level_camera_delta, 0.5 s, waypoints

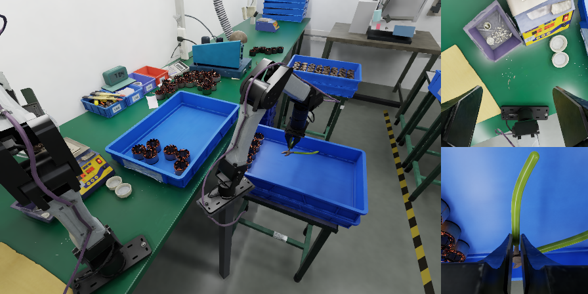R 303 618 728, 11 98 19, 86 0 -51, 9. L -496 350 438, -28 88 37, 78 -2 62, 87. Camera 815, 0 65 76, 100 0 0

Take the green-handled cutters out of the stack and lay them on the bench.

R500474508505498498491
